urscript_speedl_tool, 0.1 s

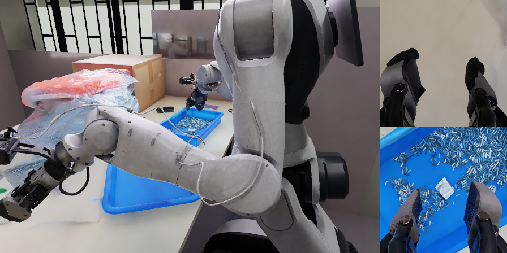R 9 404 1199, -34 79 51, 84 1 55, 53. L -373 357 426, -78 57 -26, -31 0 95, 51. Camera 534, 0 39 92, 100 0 0

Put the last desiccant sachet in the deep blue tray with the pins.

speedl(in_tool([-0.068, -0.349, 0.019, 0.62, -0.12, -0.47]), a=5) # right
rq_move(141) # right
speedl(in_tool([0.000, 0.000, 0.000, 0.00, 0.00, 0.00]), a=5) # left
rq_move(147) # left
